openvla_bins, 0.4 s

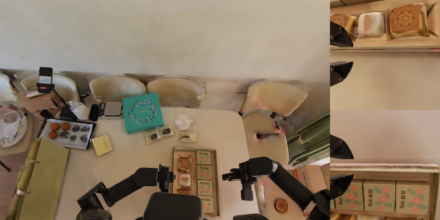R 356 395 1195, -23 43 87, -97 -14 -19, 27. L 22 386 1198, 12 30 95, -99 2 12, 26. Camera 1384, 1 -47 -88

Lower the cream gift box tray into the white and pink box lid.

done
